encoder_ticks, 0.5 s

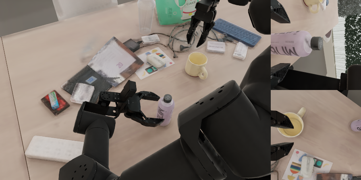R joints -40 -68 40 -120 -1 29 87, 392 -235 168, -8 30 -95, 97 26 1, 37. L joints -33 50 -61 -87 30 -22 -81, 252 81 87, -54 -77 -34, -82 57 0, 98. Camera 1 441 786, 46 -39 -80, -64 -76 0
1597,1276,2505,681,2033,2377,3033,37,1678,2615,1352,1053,2392,1802,1122,98

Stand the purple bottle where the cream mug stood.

1583,1267,2521,681,2027,2376,3027,38,1678,2622,1352,1028,2394,1822,1136,21
